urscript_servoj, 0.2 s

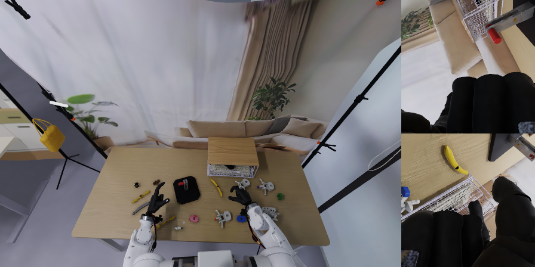R joints -108 -49 77 -112 -15 8 -5, 429 -173 147, 32 89 -33, -92 38 13, 31, tips -3 -124 209, 9 -160 201, -20 -127 106, -7 -125 94, 13 -116 90. L joints 114 -60 -89 -98 -3 -26 4, 419 220 204, 33 -91 25, 94 30 -13, 92, tips -61 96 205, -43 219 206, -19 130 105, -5 128 94, 12 123 87. Camera -52 61 1270, 67 -4 -74, -5 -100 1
servoj([-1.8893, -0.8469, 1.3461, -1.9583, -0.2598, 0.1447, -0.0840]) # right
rq_move(174) # right
set_thumb([-0.003, -0.124, 0.209]) # right
set_index([0.009, -0.160, 0.201]) # right
set_middle([-0.020, -0.127, 0.106]) # right
set_ring([-0.007, -0.125, 0.094]) # right
set_little([0.013, -0.116, 0.090]) # right
servoj([1.9832, -1.0511, -1.5510, -1.7185, -0.0511, -0.4559, 0.0781]) # left
rq_move(0) # left
set_thumb([-0.061, 0.096, 0.205]) # left
set_index([-0.043, 0.219, 0.206]) # left
set_middle([-0.019, 0.130, 0.105]) # left
set_ring([-0.005, 0.128, 0.094]) # left
set_little([0.012, 0.123, 0.087]) # left

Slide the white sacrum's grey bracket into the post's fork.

servoj([-1.9810, -0.7609, 1.4254, -2.0189, -0.2576, 0.1950, -0.0696]) # right
rq_move(173) # right
servoj([2.0247, -1.0246, -1.5817, -1.7235, -0.1259, -0.4801, 0.0437]) # left
